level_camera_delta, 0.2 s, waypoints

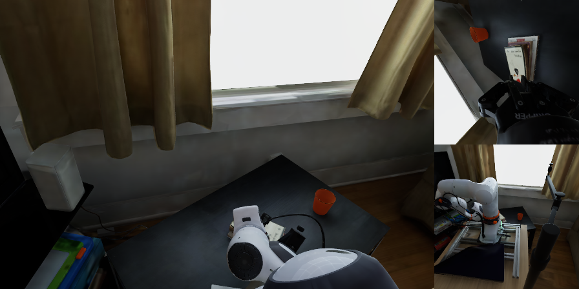R 166 722 528, 25 67 70, -53 70 -48, 28. Camera 863, 3 60 80, 100 -6 0

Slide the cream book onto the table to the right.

R496514498497499499500
